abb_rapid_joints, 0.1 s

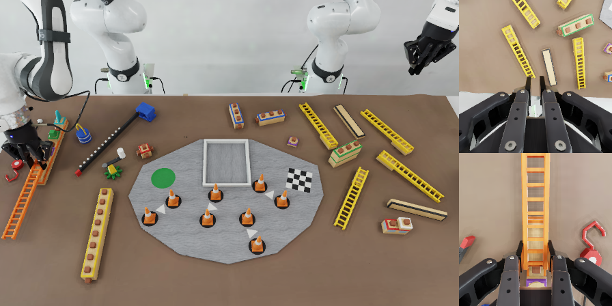R joints -5 1 -16 -143 9 154 -27, 486 -583 50, 19 0 -98, -3 -100 0, 31. L joints 1 -36 8 -132 4 97 6, 355 503 316, 0 0 -100, 6 -100 0, 14. Camera 1055 -45 890, -59 4 -81, 3 100 3
T_ROB_R: MoveAbsJ [-5.3,0.5,-16.2,-142.5,9.3,153.9,-26.6], vmax, fine, tool0;
T_ROB_R: g_MoveTo 31.4;
T_ROB_L: MoveAbsJ [1.4,-35.9,7.8,-132.1,3.9,97.2,6.4], vmax, fine, tool0;
T_ROB_L: g_MoveTo 13.6;

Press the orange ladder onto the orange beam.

T_ROB_R: MoveAbsJ [-5.3,1.9,-16.2,-141.8,10.2,153.9,-27.6], vmax, fine, tool0;
T_ROB_R: g_MoveTo 0.2;
T_ROB_L: g_MoveTo 13.0;
